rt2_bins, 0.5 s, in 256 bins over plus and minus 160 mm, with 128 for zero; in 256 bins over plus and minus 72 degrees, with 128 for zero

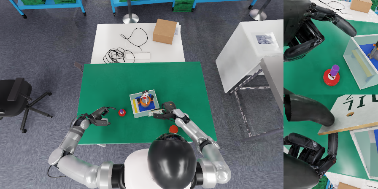R 436 -107 134, 11 28 -95, 98 14 15, 3, tips 35 139 86, 43 122 137, 30 99 79, 7 105 80, -18 110 73. L 363 275 260, -23 -73 -64, -95 31 -1, 96, tips 95 -82 130, 95 -169 138, 48 -91 76, 27 -99 79, 11 -103 74. Camera 51 53 1287, 42 0 -91, -4 -100 -2

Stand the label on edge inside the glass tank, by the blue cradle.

0 138 130 125 128 128 128 255 128 128 128 128 128 128 128 128 128 128 128 128 128 128 128 128 128 128 128 128 128 0 128 128 128 128 128 128 128 128 128 128 128 128 128 128 128
